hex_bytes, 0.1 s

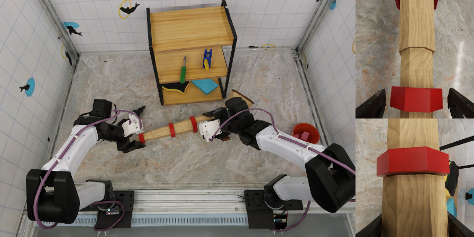R 78 830 455, -63 62 47, -17 -70 69, 54. L -172 837 389, 66 73 16, 25 -2 -97, 64. Camera 951, -3 87 49, 100 4 0

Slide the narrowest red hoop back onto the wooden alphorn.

800800800800800800932800800800800800800528
